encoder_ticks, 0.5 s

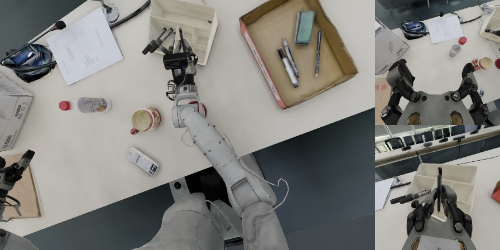R joints -72 -86 70 -77 -71 34 -7, 589 -225 112, 95 -29 -8, -30 -95 -12, 9. L joints 81 -49 -110 -125 36 -3 -74, 459 348 319, 78 -20 -59, -26 -96 -2, 120. Camera 349 -298 771, -3 24 -97, -39 -90 -21
1227,1075,2850,1177,1244,2434,1963,9,2973,1487,793,627,2457,2013,1206,120

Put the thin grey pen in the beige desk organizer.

1227,1072,2849,1180,1242,2436,1962,27,2973,1487,793,627,2457,2013,1206,120
